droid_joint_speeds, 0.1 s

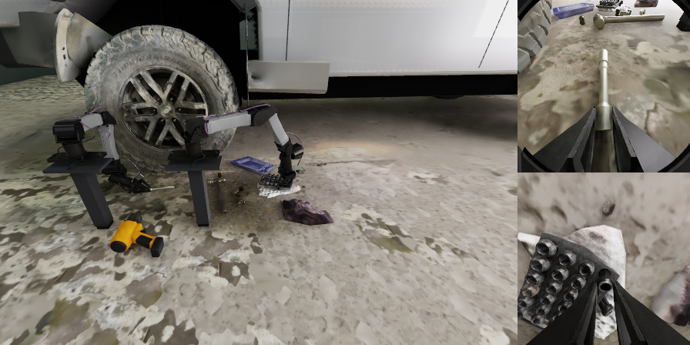R joints -60 179 119 -21 0 12, 245 -666 49, 8 -15 -99, -95 -30 -3, 20. L joints 9 189 78 18 60 94, 261 123 18, 11 -86 -49, -99 -12 -1, 22. Camera -878 -454 789, 86 -4 -51, -4 -100 0

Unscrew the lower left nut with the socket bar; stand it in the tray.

[-0.01, 0.03, 0.03, 0.00, 0.00, 0.00, 1.00, 0.01, 0.00, -0.01, -0.01, 0.00, 0.02, 1.00]
